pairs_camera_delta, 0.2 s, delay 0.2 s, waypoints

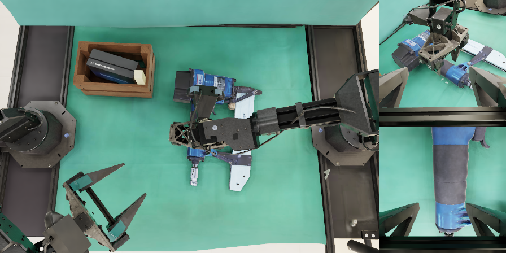R 15 30 719, -10 7 99, 99 10 10, 68. L -118 111 497, 73 -53 43, 58 81 1, 69. Camera 781, 1 -20 -98

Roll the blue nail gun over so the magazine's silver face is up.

R: position x=+4 y=-3 z=+32 rotation rx=-0.3 ry=+1.9 rz=+0.3 | L: position x=+1 y=+0 z=+0 rotation rx=-0.3 ry=+0.2 rz=+0.1
